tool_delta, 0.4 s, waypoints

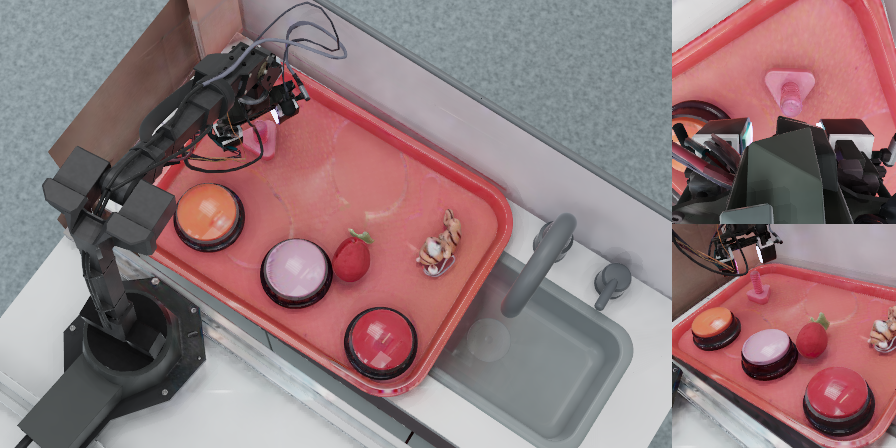R -96 1250 493, -1 100 -2, 87 2 49, 42. Camera 1341, 0 96 28, 100 0 0

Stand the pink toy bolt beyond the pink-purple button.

R506503540499501498500
